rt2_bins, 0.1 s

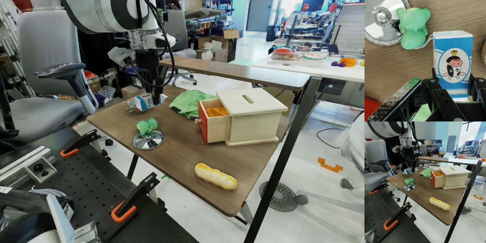R 561 129 79, 0 0 -100, 22 98 0, 38. Camera 232 -346 338, 59 61 -53, 69 -72 -5

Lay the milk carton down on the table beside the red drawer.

0 124 117 128 128 128 128 254
